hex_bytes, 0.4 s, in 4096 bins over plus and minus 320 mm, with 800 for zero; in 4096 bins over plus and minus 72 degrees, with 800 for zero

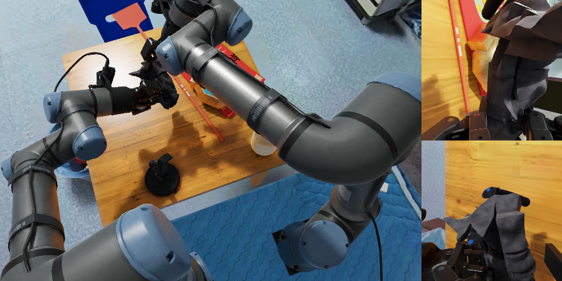R -148 765 512, -45 86 -23, 77 50 40, 84. L -144 817 450, 77 50 39, 45 -87 23, 33. Camera 1046, 0 94 35, 100 0 0

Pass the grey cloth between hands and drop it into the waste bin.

7FD7FE7AC800800800086800800800800800800FF0
